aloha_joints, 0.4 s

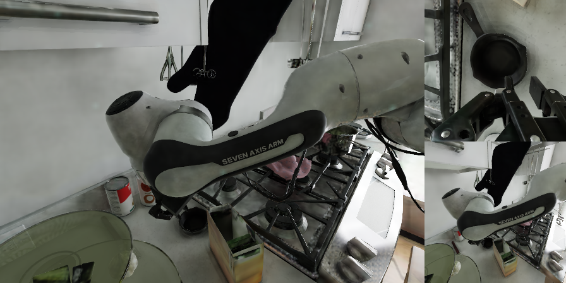R joints 20 42 20 -66 -31 99 33, 645 332 89, 8 -30 -95, -16 94 -31, 25. Camera 274 561 503, 65 -62 -43, -69 -72 -1
[0.353, 0.738, 0.351, -1.156, -0.532, 1.727, 0.576, 0.29]

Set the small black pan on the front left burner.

[0.365, 0.840, 0.355, -1.034, -0.491, 1.658, 0.547, 0.29]
